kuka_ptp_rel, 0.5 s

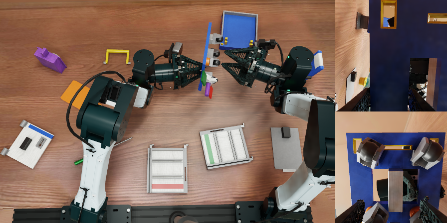R joints -6 108 48 48 -71 86, 420 -139 178, 43 90 -8, -16 -1 -99, 49. L joints -20 137 69 69 66 -100, 416 -68 124, 6 -100 1, 17 2 99, 31. Camera 18 46 899, 33 -1 -95, -3 -100 0

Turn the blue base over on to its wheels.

R: PTP_REL {A1 -0.72, A2 -12.05, A3 -0.45, A4 -17.76, A5 12.85, A6 -16.16}
R: GRIP(48.9)
L: PTP_REL {A1 0.18, A2 -14.49, A3 -10.45, A4 -23.81, A5 -15.86, A6 15.77}
L: GRIP(20.5)
